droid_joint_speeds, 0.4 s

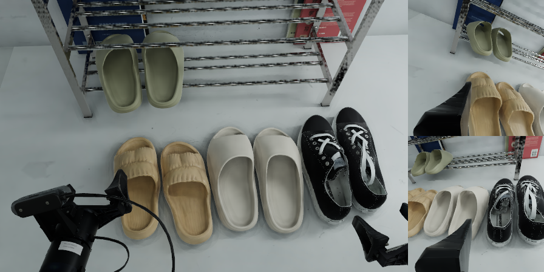R joints 19 26 -4 7 4 4, 203 -228 164, 88 29 -39, 24 -96 -16, 100. L joints -4 43 -16 -12 -3 -11, 269 280 205, 93 -7 -35, 6 -93 35, 100. Camera 4 101 777, 53 -2 -85, -5 -100 0

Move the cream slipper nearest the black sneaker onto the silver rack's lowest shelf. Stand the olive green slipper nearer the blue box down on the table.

[0.85, 0.97, -0.30, 1.58, -0.85, -0.90, 0.00, -0.06, 0.85, -0.57, -0.41, -0.22, 0.58, 0.00]
